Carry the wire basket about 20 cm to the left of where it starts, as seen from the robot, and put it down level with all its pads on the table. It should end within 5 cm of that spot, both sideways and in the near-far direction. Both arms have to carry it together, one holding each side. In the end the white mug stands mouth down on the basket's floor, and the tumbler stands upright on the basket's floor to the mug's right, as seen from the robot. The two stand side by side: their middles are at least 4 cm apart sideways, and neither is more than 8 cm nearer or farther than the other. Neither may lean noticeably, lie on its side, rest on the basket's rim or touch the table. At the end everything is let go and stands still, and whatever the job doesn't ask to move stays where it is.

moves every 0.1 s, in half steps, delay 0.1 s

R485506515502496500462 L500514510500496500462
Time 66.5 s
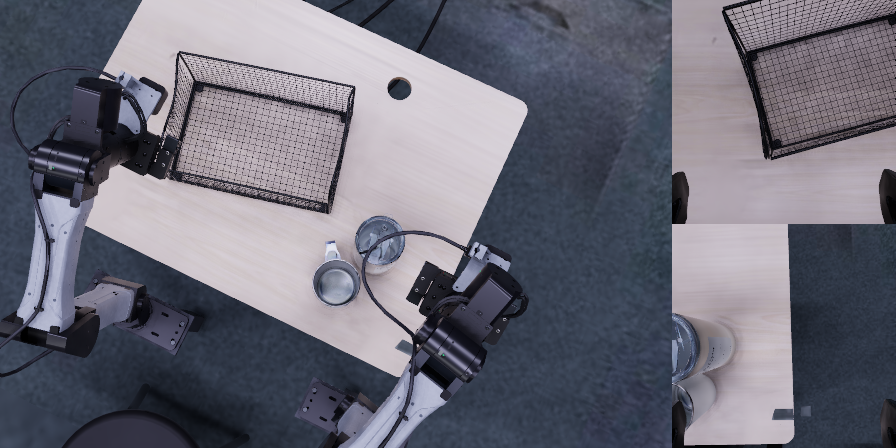C582 R551800270519590540589502454098 L431799332521588542588501453098

R470510533504490499462 L500528520500494500462
R455516550506488499482 L502544536502488498481
R446516556507488496500 L499550545502484498500
R457512540507494496500 L499540535502486498500
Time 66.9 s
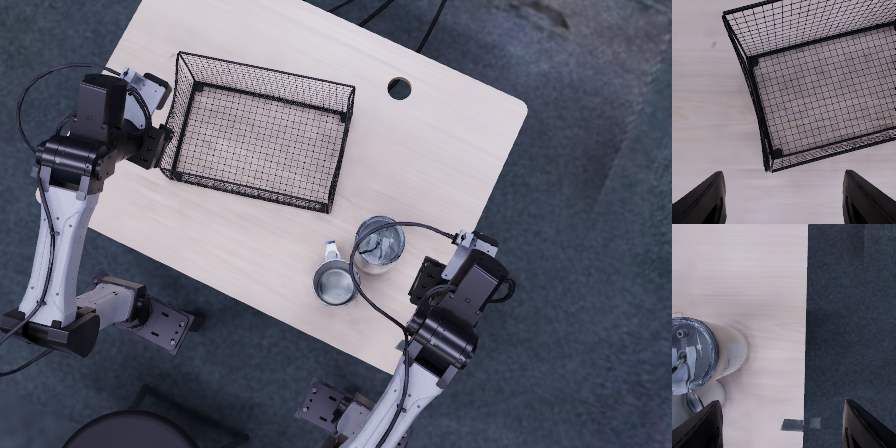C582 R546802276516589543592503460061 L432804336522587543589500455061

R459510537507498496500 L497538533502484498500
R456508544511498496500 L496538538506484499500
R450510551511496496500 L496542542506482499500
R447514550512496498500 L494542538504482499500
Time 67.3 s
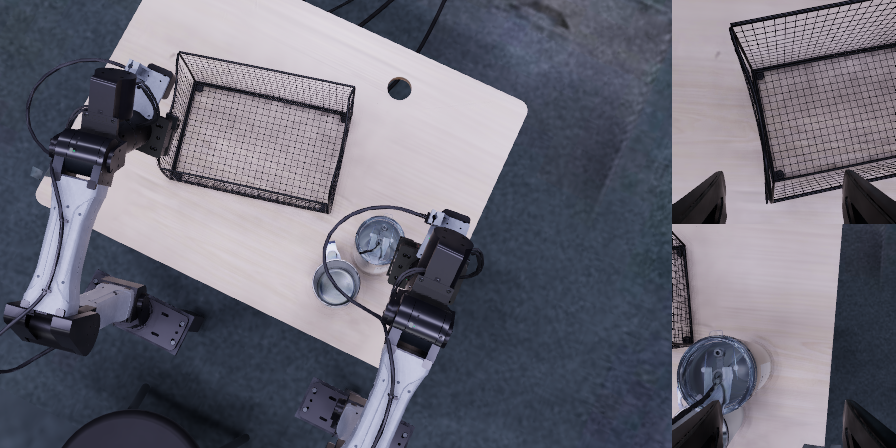C582 R538804286514586549594503467061 L433810343521586547592500460060

R448514552511498496500 L494540538504482497500
R448516552511498496500 L493538536505482497500
R450518551511500496500 L490536531504484499500
R450522551511500496500 L485534526502484500500
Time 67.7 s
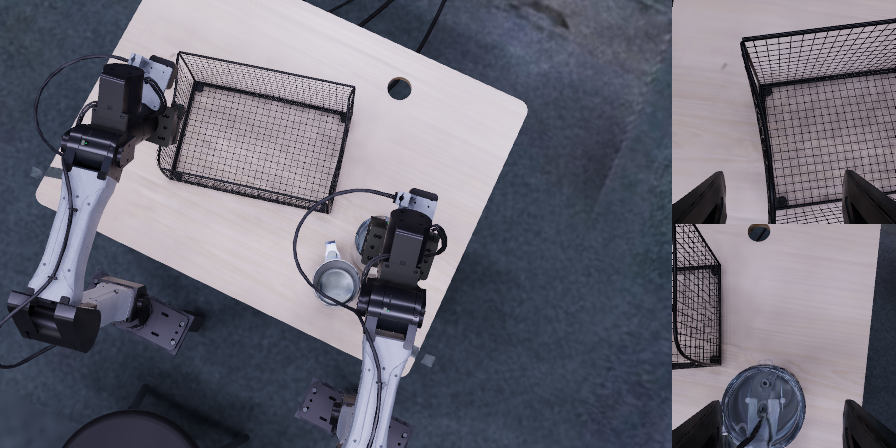C582 R528806296513582557596504473061 L433817349519583552594499466060

R450526553509500496500 L483530524500484500500
R450530553509500494500 L480526521500486500500
R448532554509502494500 L477526517498486500500
R449532550509502494500 L477524515498488502500
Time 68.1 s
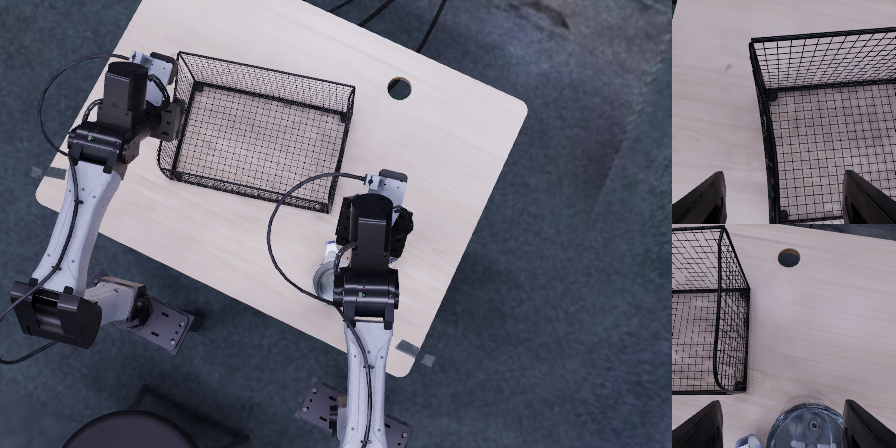C582 R518809306511576564597504478061 L432821352518583553595499470060

R449530550511502494500 L479520515498490502500
R450530551513502493500 L481518514500490502500
R460528541509504494500 L482514512500492502500
R461530537509504492500 L483510508500492502500
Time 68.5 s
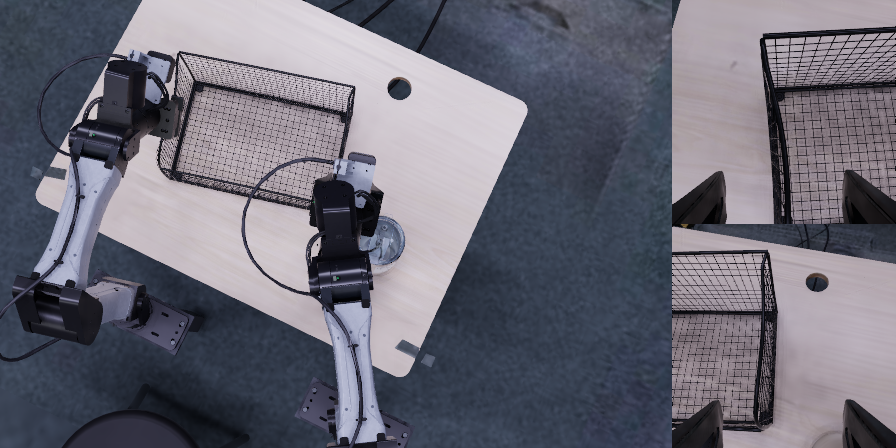C582 R509811315511570570598504481061 L431824354516583553596499472060

R463528536511504492500 L485506507500492500500
R468524531509504494500 L487504507500494500500
R486534523503506493500 L487502507500494500500
R498536521503508493500 L489502506
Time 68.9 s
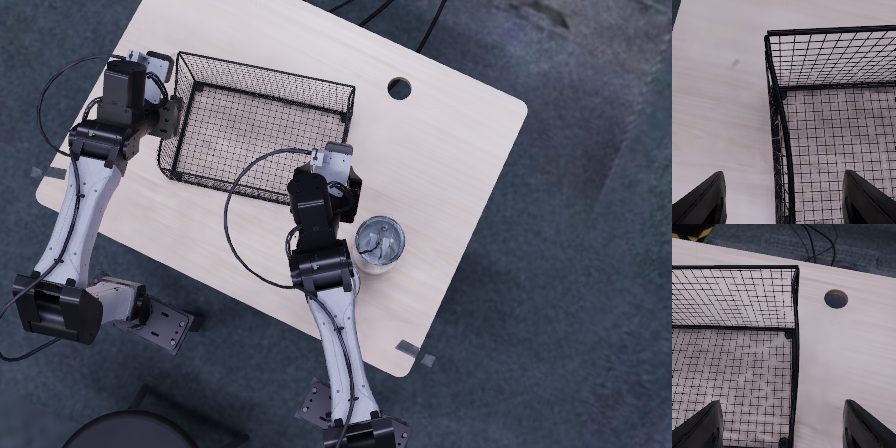C582 R501815322511565575598503482061 L430825354515584553596499474060

R499534516501508494500 L493502506
R504534511499506496500 L495500503
R510528508499506496500 L496500501
R511526506499506496500
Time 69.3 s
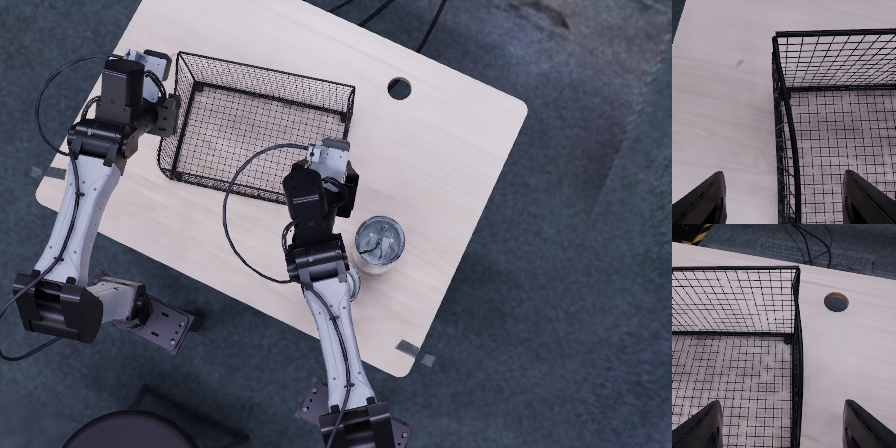C582 R501819325514563576598502481061 L429825355515584553597499475060

R513524505497506496500
R515524503497506496500
R515524503497506496500
R517524503497506496500
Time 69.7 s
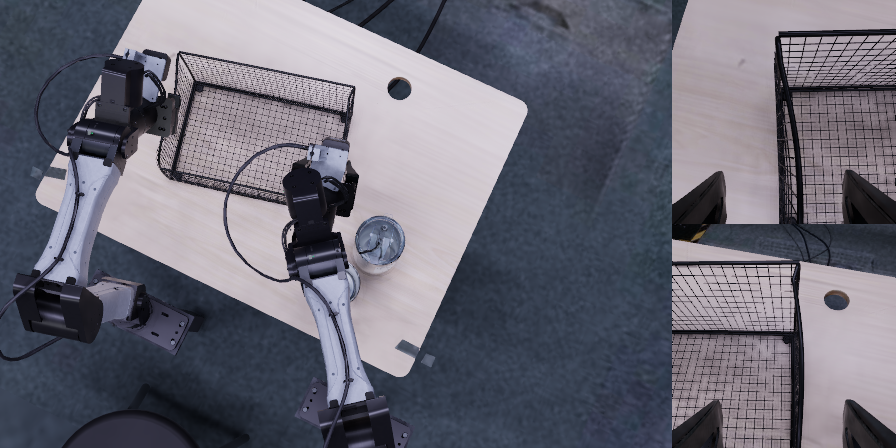C582 R501821325514564576598501480061 L429825355514584553597499476060

R517520503497506496500
R515516501498506498500
R513512501498506498500
R511512502
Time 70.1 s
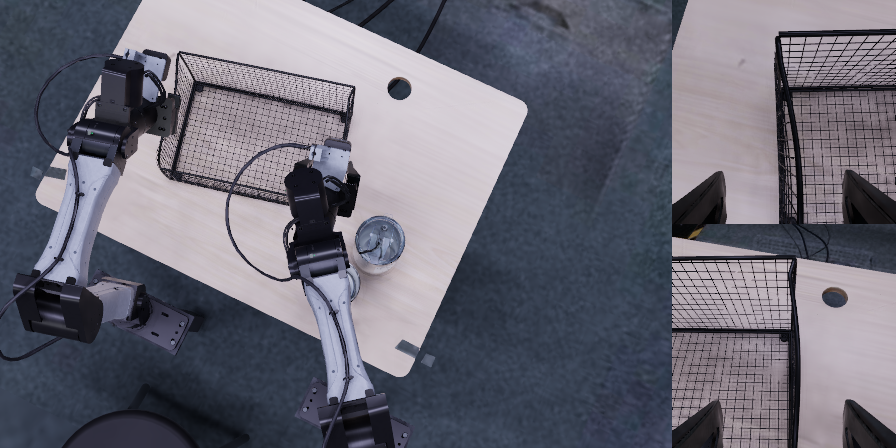C582 R502823325515564575598501480061 L429825355514584553597499476060

R511510502
R511510502
R510506500
R506504501
R504502499
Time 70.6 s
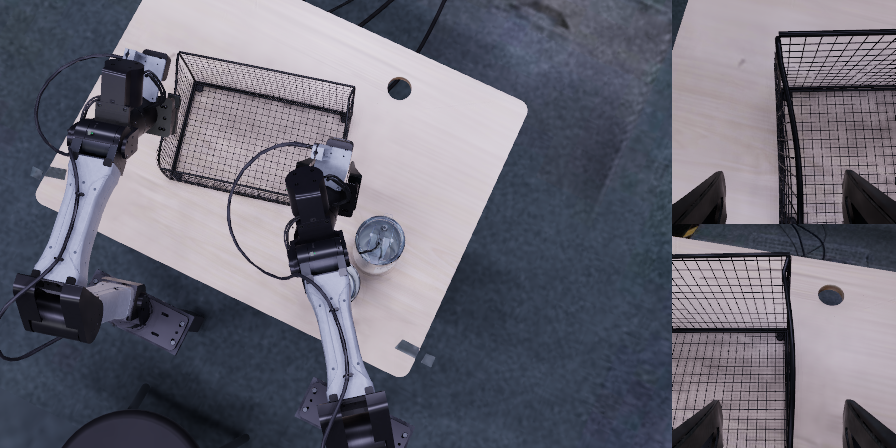C582 R503824326517565574597501478061 L429825355514584553597499476060

hold
hold
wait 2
R505526513498500498500 L501526504498500502500
R510552527496500499500 L502554510495500503500
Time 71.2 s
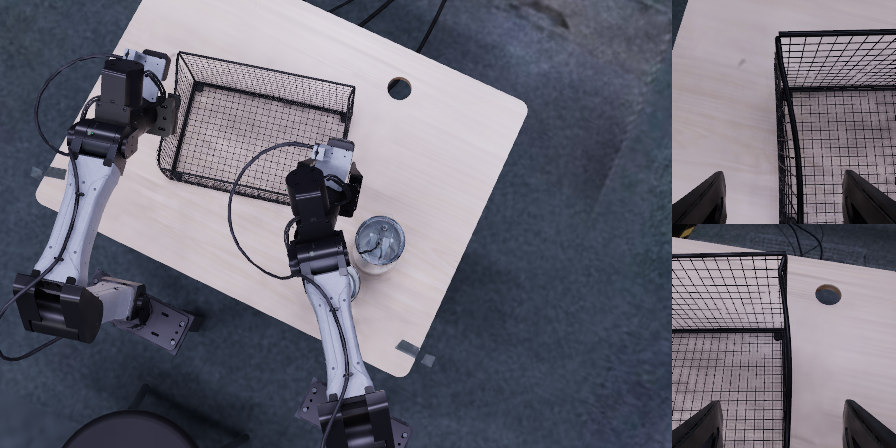C582 R503824326517564574597500477061 L429825355514583553597499476060

R510568530493498497500 L503568514495500503500
R508566529494496499500 L503568516
R501546526498494498492 L505554515498500500493
R497536525500492500492 L505546515500500500493
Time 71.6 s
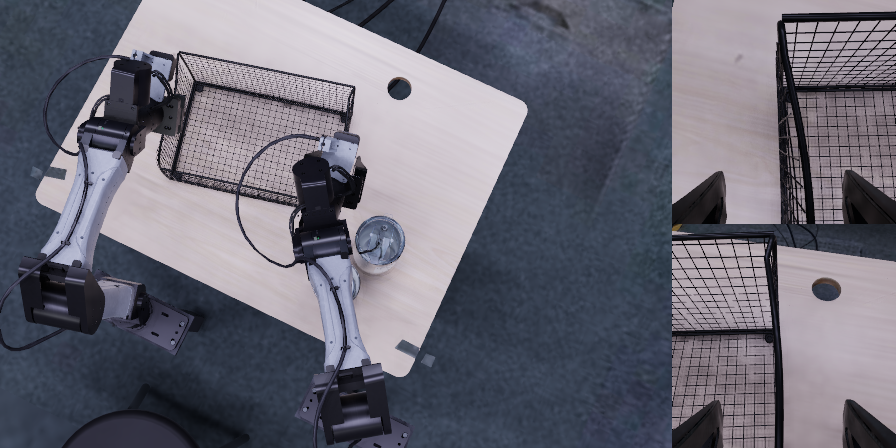C582 R506834331520565573597499474059 L429835358513584552597499476059

R492528522500492500483 L505536515500500500483
R492524520500492500487 L505530513502500500486
R490514512500492500494 L504518509500500500493
R491508506500492502500 L502510502
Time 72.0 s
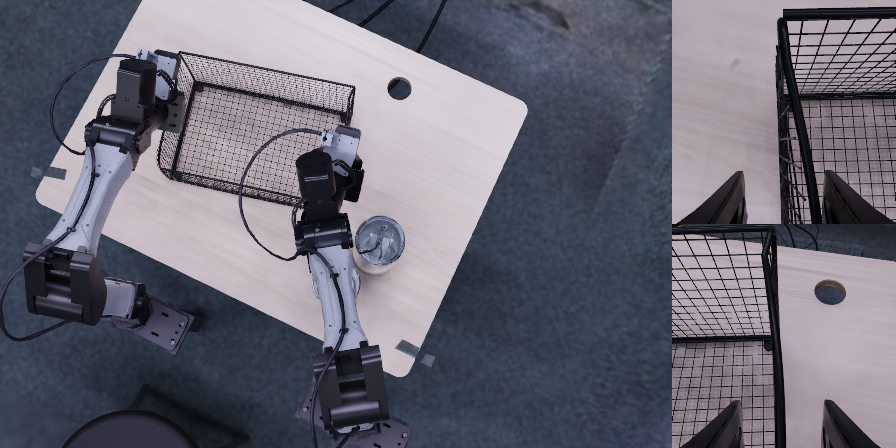C582 R507838335520564574597499474041 L430840361514583554597500476041

R490502502500492502460 L502504500500500500460
R490502502498492500460 L502502500500500500460
R490500502498492500484 L502502500500500500485
hold
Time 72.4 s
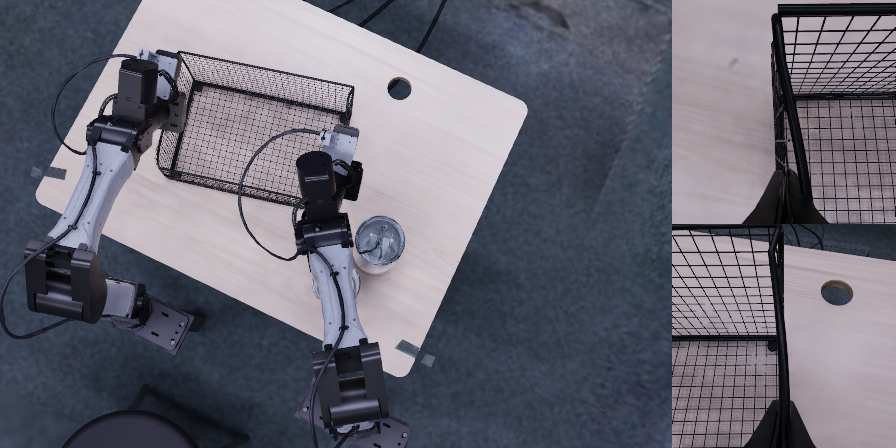C582 R506839335518564574597500477003 L430841361514583553597499477003

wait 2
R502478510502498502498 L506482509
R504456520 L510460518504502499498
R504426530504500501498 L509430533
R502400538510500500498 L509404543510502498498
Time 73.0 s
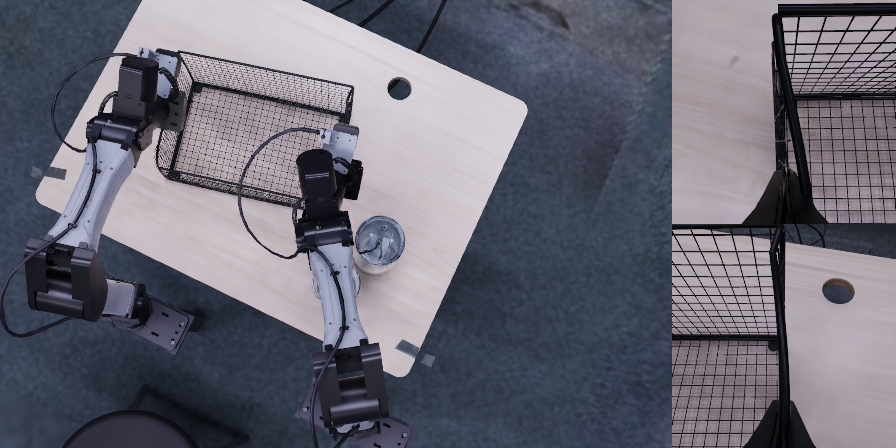C582 R506839335517566573597500477003 L430841361513584552597499477003

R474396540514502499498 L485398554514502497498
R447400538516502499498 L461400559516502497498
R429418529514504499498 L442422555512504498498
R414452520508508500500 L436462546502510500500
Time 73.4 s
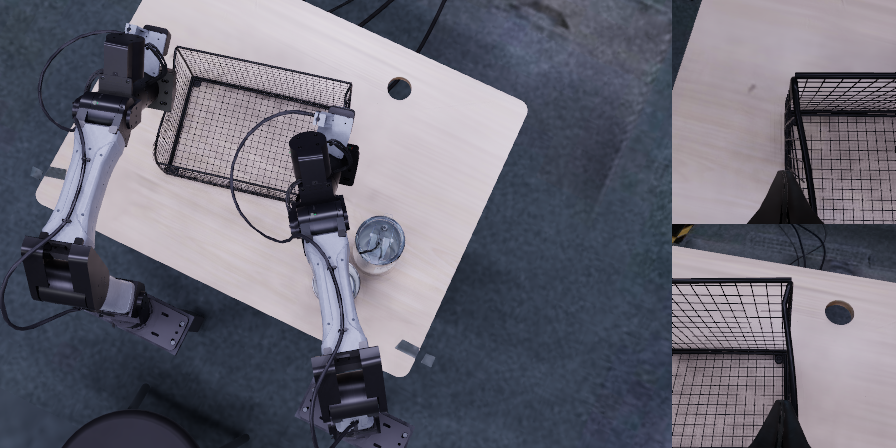C582 R502827339517566573597500477000 L426828368512583554598500479000

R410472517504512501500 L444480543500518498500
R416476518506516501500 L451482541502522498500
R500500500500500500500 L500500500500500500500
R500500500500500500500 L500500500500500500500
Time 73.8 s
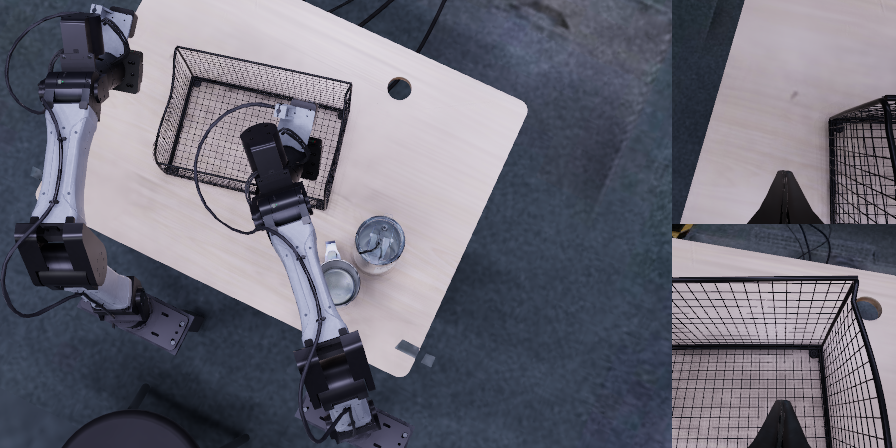C582 R488826341519567571597498476000 L413828374511585552598501478000

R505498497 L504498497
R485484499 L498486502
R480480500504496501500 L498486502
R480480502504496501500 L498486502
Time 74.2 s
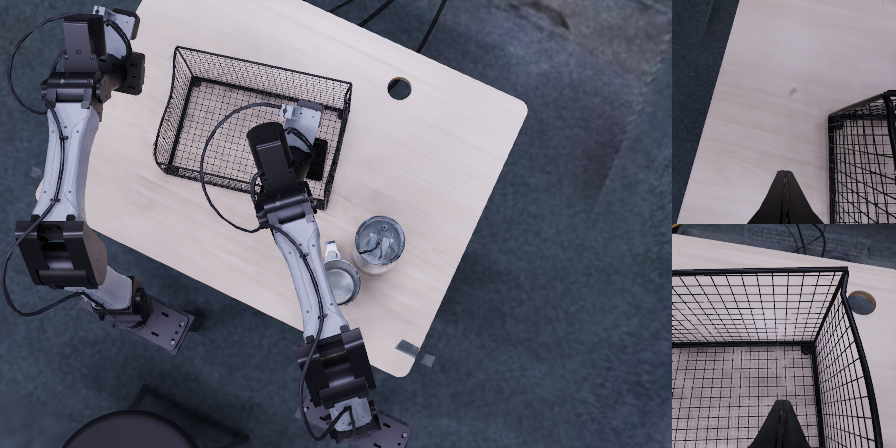C582 R492828341521569570597497474000 L414829373511585551597501478000

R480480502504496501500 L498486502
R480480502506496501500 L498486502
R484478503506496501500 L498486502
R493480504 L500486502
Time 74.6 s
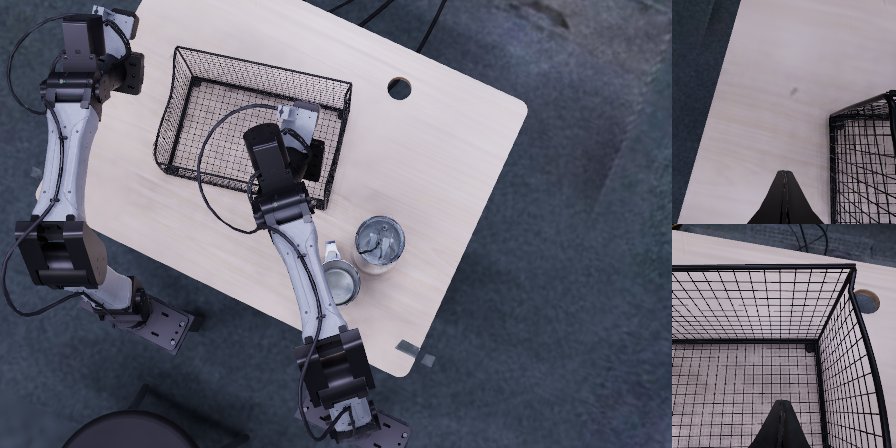C582 R490828340520569570597497475000 L414829373511586551598501478000

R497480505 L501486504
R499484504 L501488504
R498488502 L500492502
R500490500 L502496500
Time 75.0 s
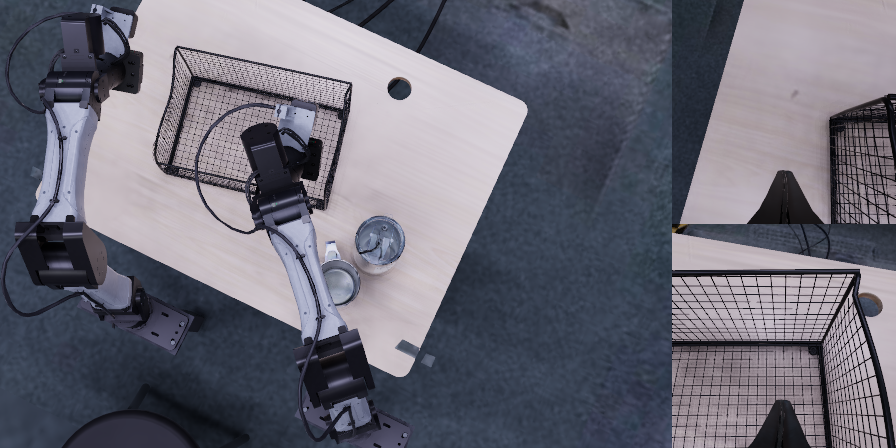C582 R489827341519568570597498476000 L414828374511585551598501478000

R500492500
R500492500
R500492498
R509490492502500502540 L510494490502502500540
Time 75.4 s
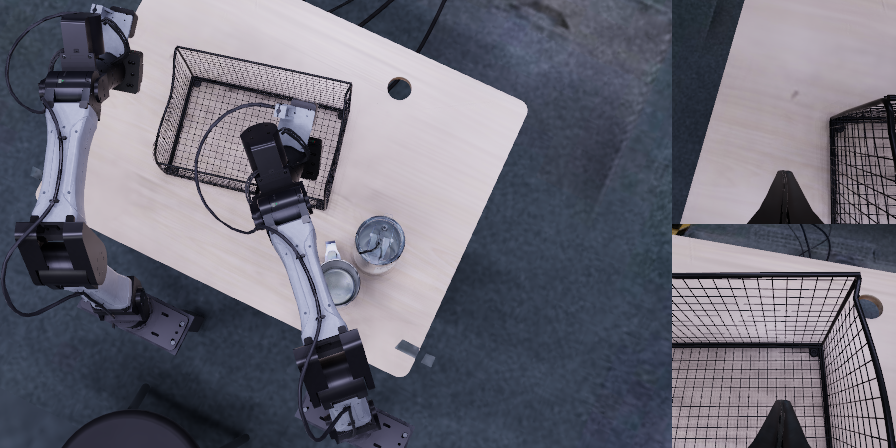C582 R489827341519568571597498476000 L414828374511585552598501478000

R518488486502502502540 L521490481502502500540
R532494475502500502540 L535492464502504498540
R544510464500500500531 L545500450502504498531
R553534458496500499522 L555518441498504498522
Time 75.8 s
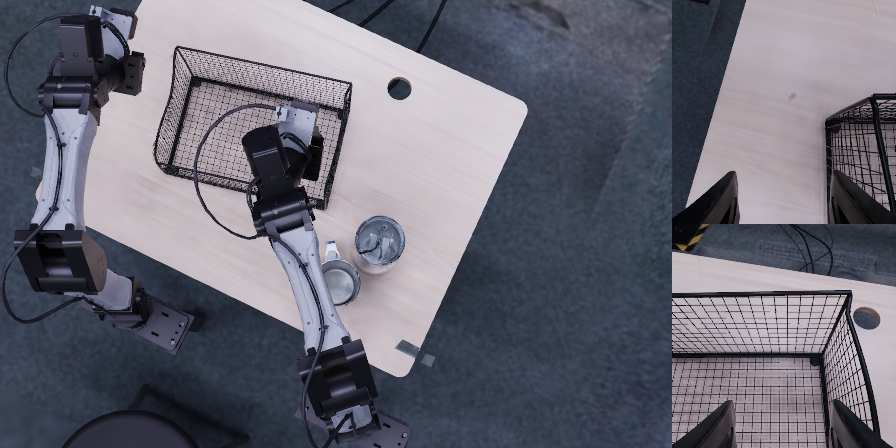C582 R490821340518564575597500476056 L416825371512584554597501477055

R555546458494498499507 L556528443498502498507
R544556464494496499500 L546536456
R537558470492496500500 L535542462498496498500
R525564481492496500500 L524548477
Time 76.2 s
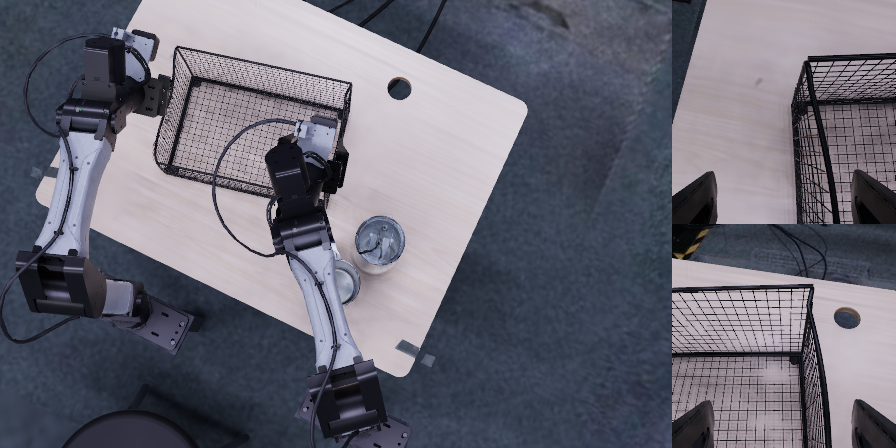C582 R497822336519561577597501476070 L424826364515583553596499473069

R520568490490496502500 L517554484
R516570497490496502500 L511554494
R513570501490496500500 L507552496
R511572502488498501490 L508548500498496500491
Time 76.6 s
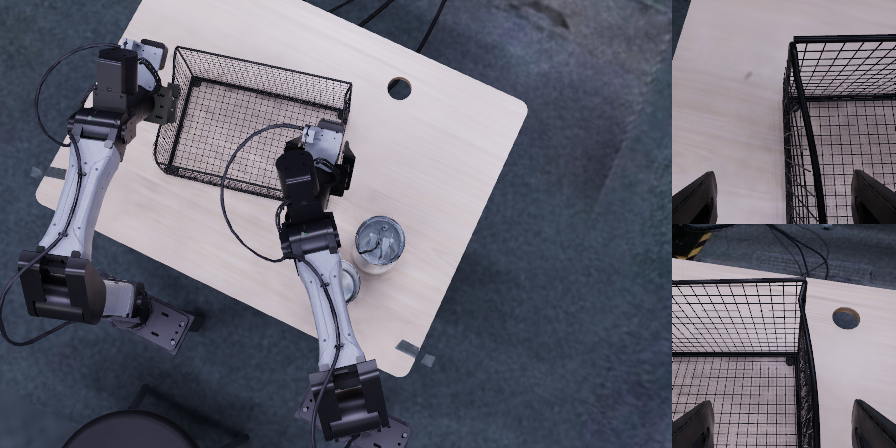C582 R500826336517559579597502477070 L426832362515583554597499475069

R511580502485498499490 L509550502496498501491
R513584501484498499483 L508550500494498501483
R512584499482498500488 L508548500495498503487
R509578496482500500486 L507546496493498504485
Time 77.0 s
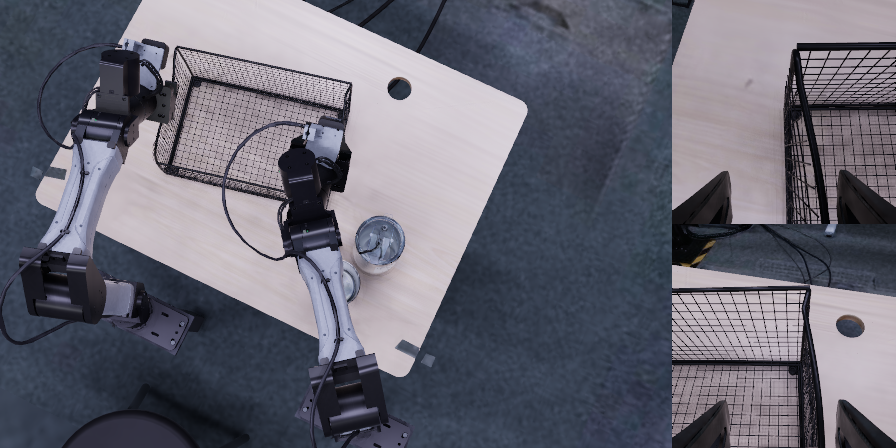C582 R500827338517557580598502478052 L427834364516581557597499476052

R509570492484500501491 L507542494490500502491
R509564492486500501500 L505540493492500502500
R508562490486500501500 L505538493492500502500
R508566490484500499500 L505536493492500502500
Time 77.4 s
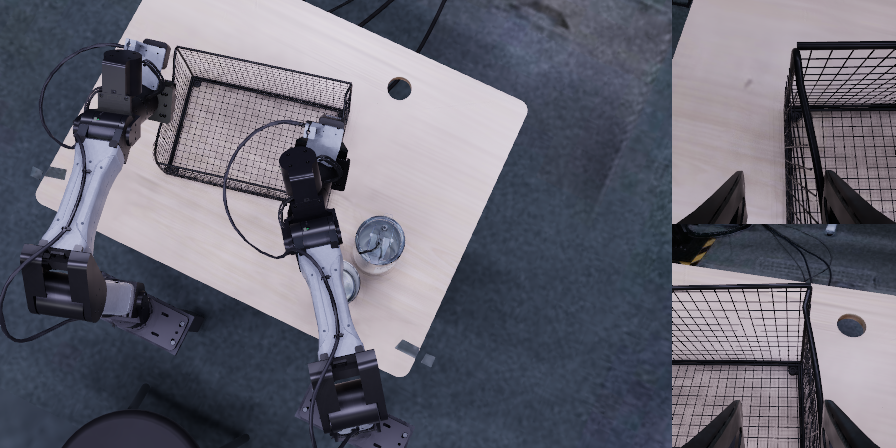C582 R500828339516557580598502478041 L427835364515581557597499476041

R508566490484500499500 L505536493492500502500
R508556490486500501500 L505530493492500502500
R507534492490500502500 L505518495
R502512498 L502506500
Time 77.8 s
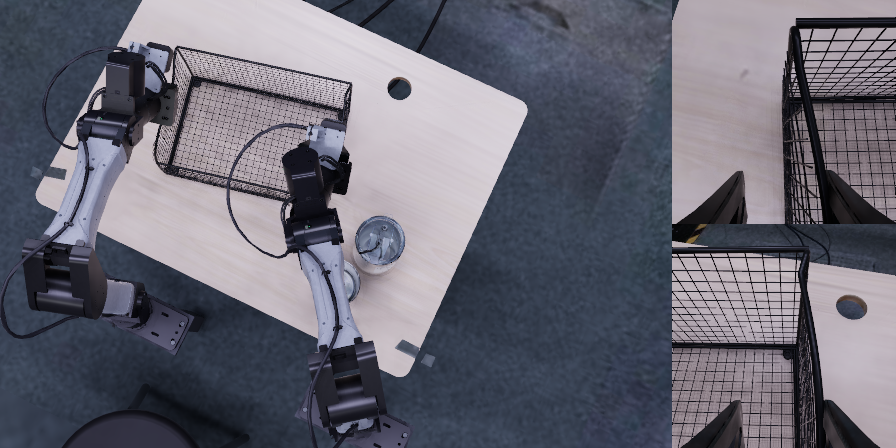C582 R501836338517562577598501478041 L427839364515583554597498475041

hold
hold
hold
R500500500500500500460 L500500500500500500460
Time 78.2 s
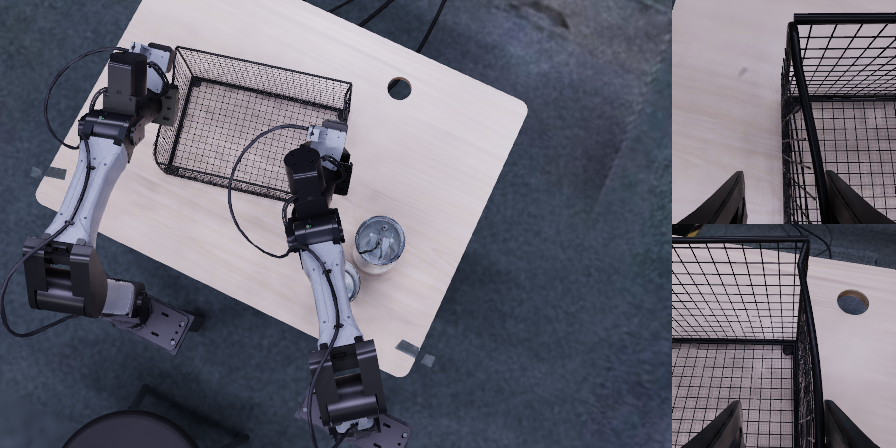C582 R501837337516563576598501479041 L428839363515583554597498476041

R500498500502500500460 L500500500500500500460
R496496501502498500485 L500500500500500500485
R494498501
R494498501
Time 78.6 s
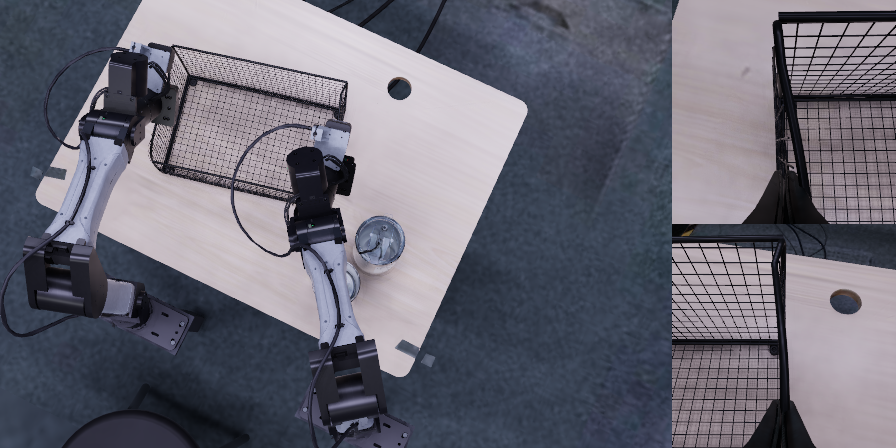C582 R503837337518563576597500477003 L427840364514583554597500476003

R494498501
R498476509502500502498 L504480509502500500498
R500456518504500501498 L508460519504500499498
R499426527507500503498 L509432531506500499498
R500400537511498502498 L509404541510500498498
R471392539513500501498 L486396550513500495498
R446392536516500501498 L463398557515500495498
